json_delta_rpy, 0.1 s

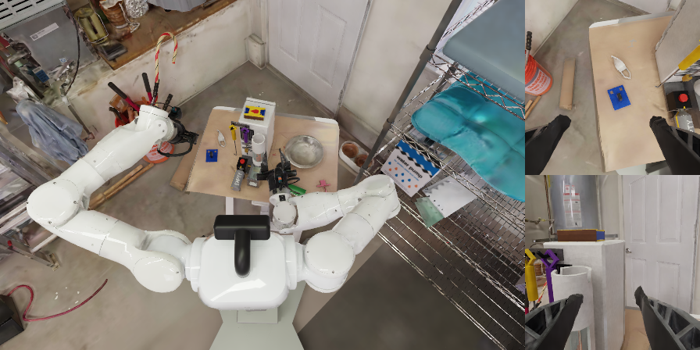R 447 -76 216, 99 15 1, 15 -99 -2, 48. L 473 247 268, 44 -15 -89, -31 -95 1, 82. Camera -152 -43 1199, 45 0 -89, 2 -100 0

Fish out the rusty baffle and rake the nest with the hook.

{"right": {"position": {"x": -0.4, "y": 25.1, "z": -8.3}, "rotation": {"roll": 0.0, "pitch": -0.2, "yaw": 0.4}, "grip": 0.49}, "left": {"position": {"x": 0.1, "y": 0.0, "z": 1.0}, "rotation": {"roll": 0.0, "pitch": -0.2, "yaw": 0.0}}}
